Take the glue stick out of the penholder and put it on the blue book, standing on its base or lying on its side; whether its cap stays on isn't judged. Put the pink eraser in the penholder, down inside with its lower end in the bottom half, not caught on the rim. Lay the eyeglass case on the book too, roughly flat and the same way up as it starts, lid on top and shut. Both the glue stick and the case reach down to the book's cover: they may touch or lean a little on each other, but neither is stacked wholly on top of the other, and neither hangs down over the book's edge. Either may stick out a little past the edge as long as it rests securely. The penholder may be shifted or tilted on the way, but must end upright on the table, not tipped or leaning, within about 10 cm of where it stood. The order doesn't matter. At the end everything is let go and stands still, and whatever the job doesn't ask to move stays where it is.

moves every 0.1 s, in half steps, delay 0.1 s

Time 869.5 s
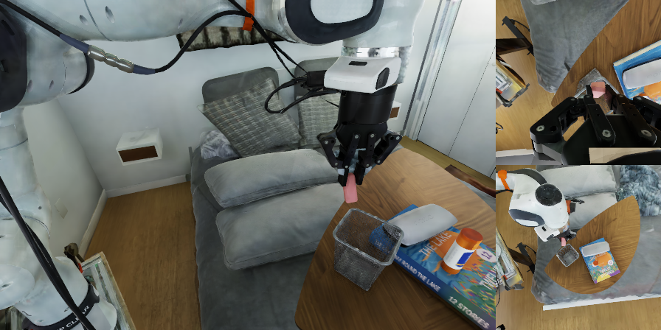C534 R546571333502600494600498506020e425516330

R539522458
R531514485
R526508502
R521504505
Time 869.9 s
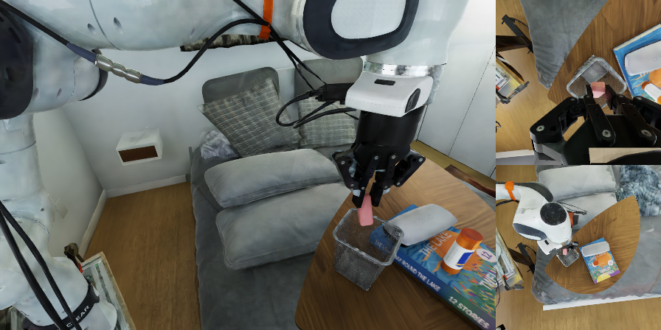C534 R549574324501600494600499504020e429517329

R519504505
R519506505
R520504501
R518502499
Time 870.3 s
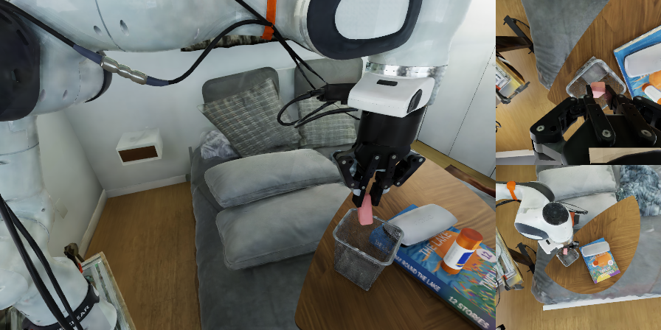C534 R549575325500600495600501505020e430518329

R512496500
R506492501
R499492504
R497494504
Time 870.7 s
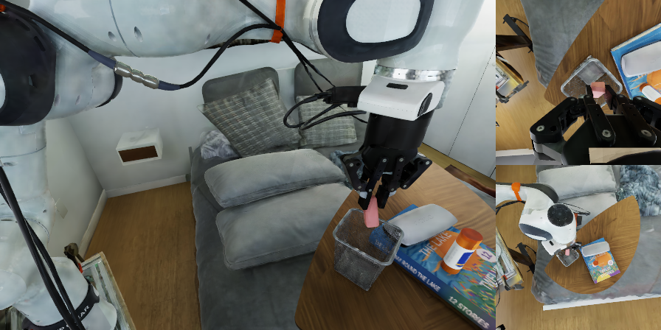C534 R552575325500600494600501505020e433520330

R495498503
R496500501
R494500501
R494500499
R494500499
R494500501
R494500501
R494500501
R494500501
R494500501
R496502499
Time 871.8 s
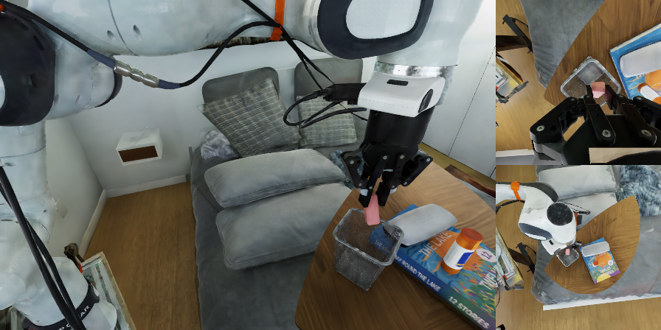C534 R551575325500600495600501505020e433520330

hold
hold
hold
hold
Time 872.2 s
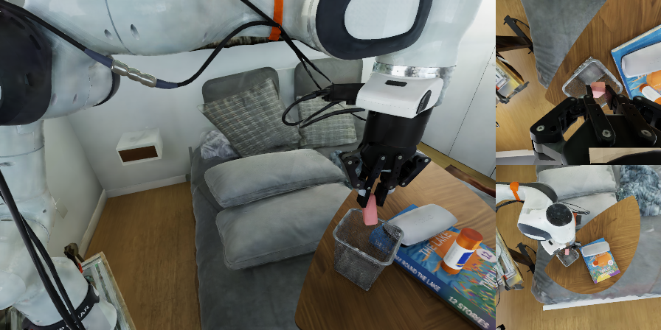C534 R551575325499600495600501505020e432520329

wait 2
R503508496511500498490
R503518492520500499490
R503532492542500501490
R504540490557498501490
R506566489551498500490
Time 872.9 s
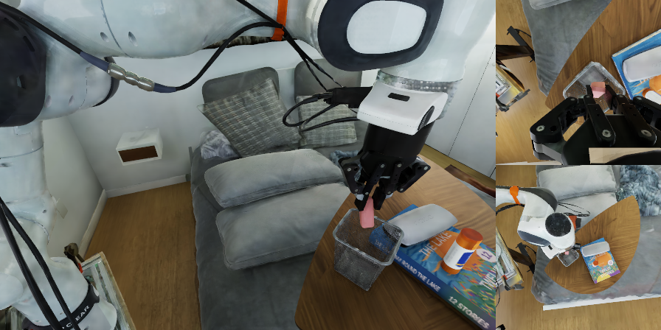C534 R550578325498600507600502504020e432519328

R508590491535498498490
R508594501519498497490
R506590511509496497490
R506568511505496497490
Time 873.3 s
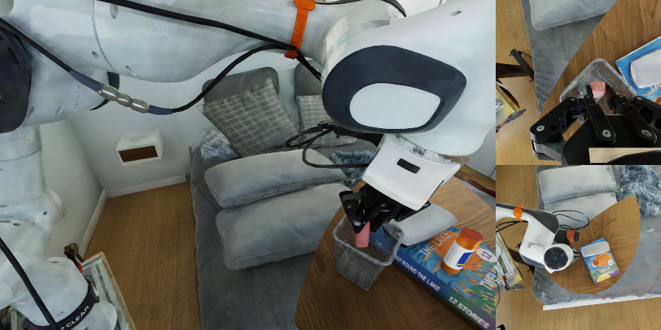C534 R550591323497597524600502504020e433519324

R507550505
R508532501
R510524500
R510514500
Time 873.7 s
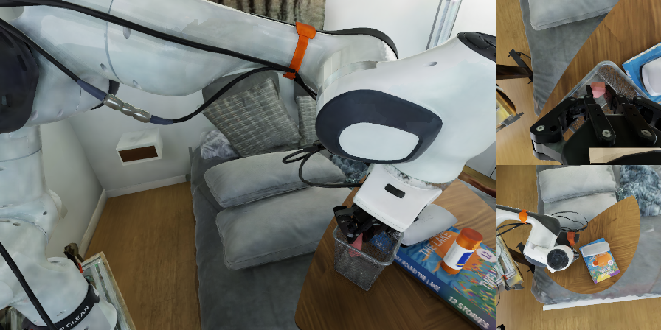C534 R550597324497597525600502504020e433519324

R510508500
R510504500
R510502500
R508502499
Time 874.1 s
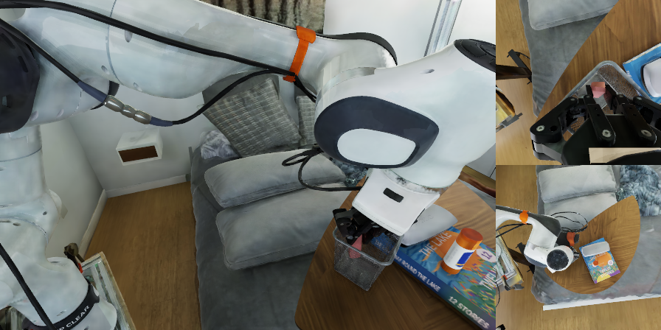C534 R550598324498597526600501505020e433519324

R507504497
R505504497
R503504496
R503502496
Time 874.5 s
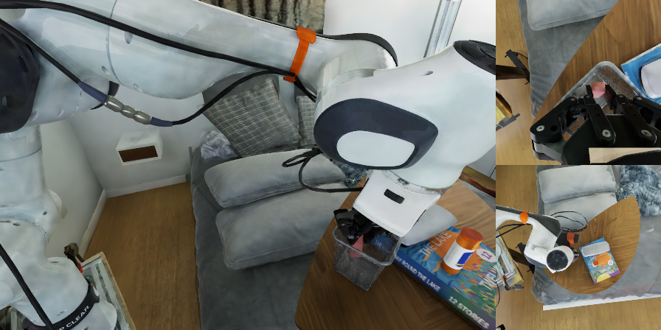C534 R551598325499597526600500506020e433520324

R503502496
hold
hold
hold
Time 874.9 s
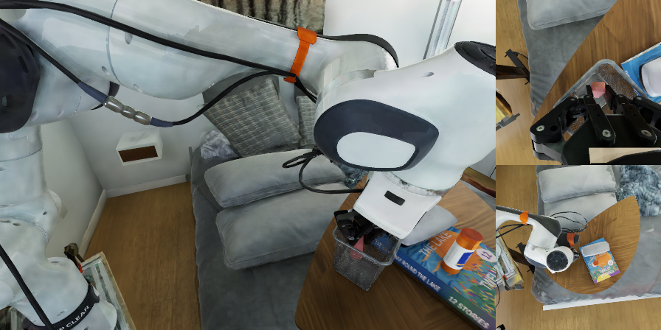C534 R551598324499597526600500505020e433520324

hold
hold
R502500500500500500514
R502500500500500500510
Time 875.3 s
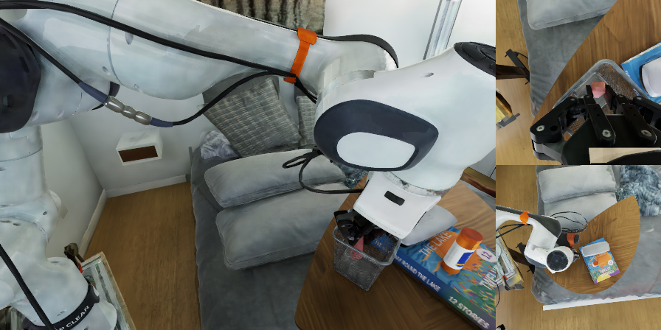C534 R551598324499597526600500505020e433520324

R502500500500500500510
hold
hold
hold
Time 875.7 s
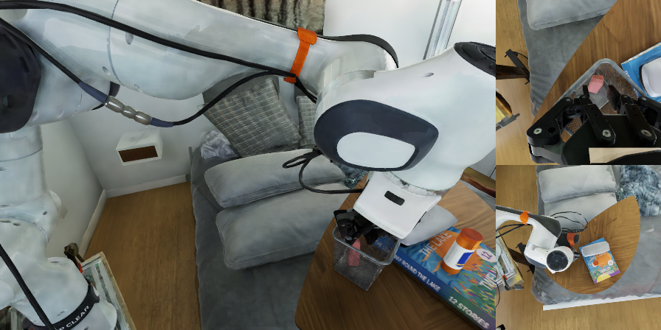C534 R551598324499597526600500505030e433520324

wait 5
R500476500
R500454500
R496412499
R488376498
R478356496
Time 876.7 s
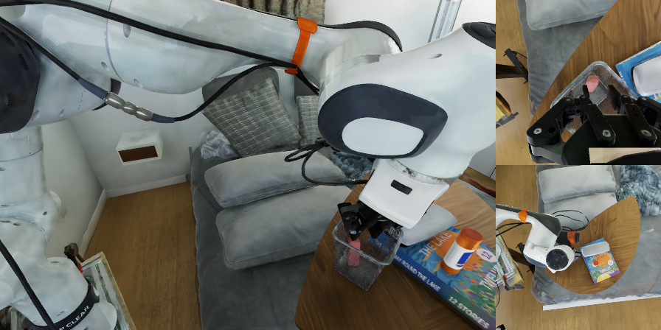C534 R552592325500597526600498507030e433520324

R468350495
R461372492499504504500
R456398487499506506500
R464438486497506506540
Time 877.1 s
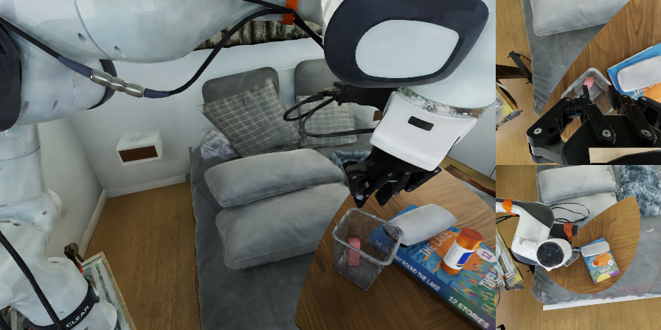C534 R550571326500596527600498507030e432519323

R472468485497506506540
R478488484495504505540
R480494485495504505540
R480494485495504505534
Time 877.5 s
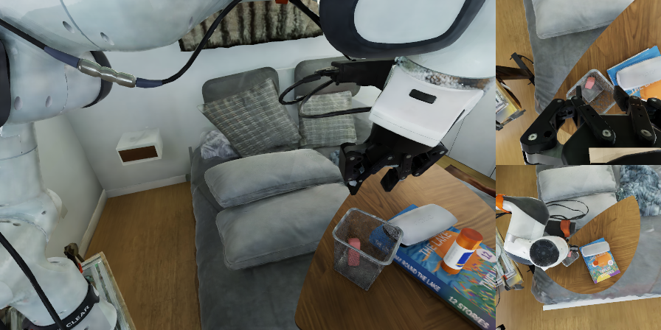C534 R548568326500596528600498507057e431518323

R482494487495504505526
R484492489497504504518
R489492494500502502510
R492492499
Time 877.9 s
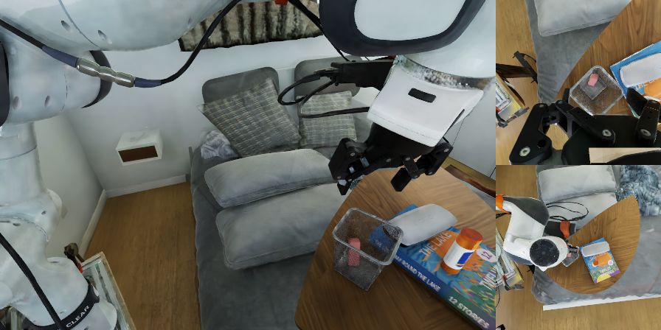C534 R547567324499597526600500505083e431518322

R494496501
R497498504
R499502504
R500504502
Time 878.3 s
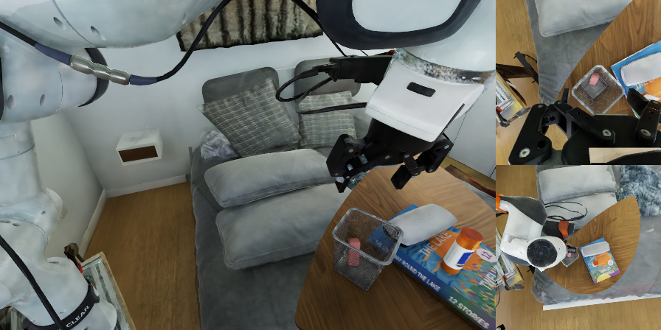C534 R546566324499597526600500505083e430518322

R500504500
hold
hold
hold
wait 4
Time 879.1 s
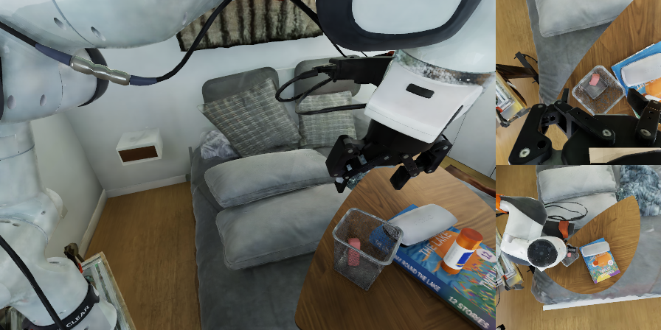C534 R546567324498597526600500505083e430518322

hold
hold
hold
hold
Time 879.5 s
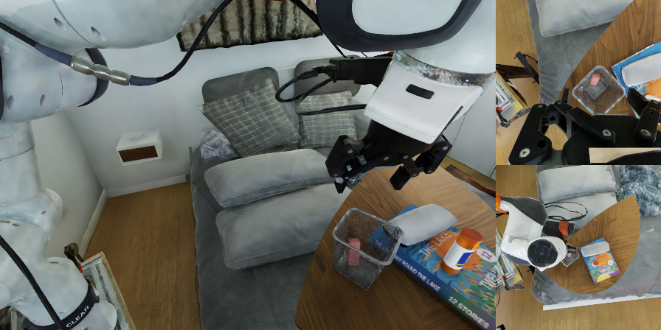C534 R546567324498597526600500505083e430518322

hold
hold
hold
hold
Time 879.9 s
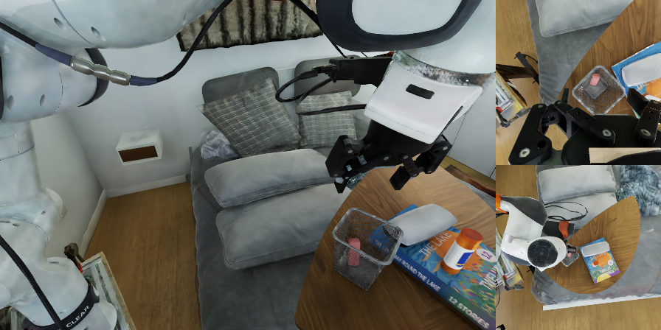C534 R546567324498597526600500505083e430518322

hold
hold
hold
hold
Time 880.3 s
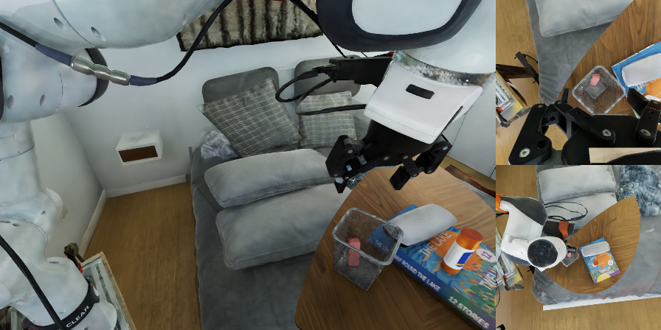C534 R546567324498597526600500505083e430518322

done
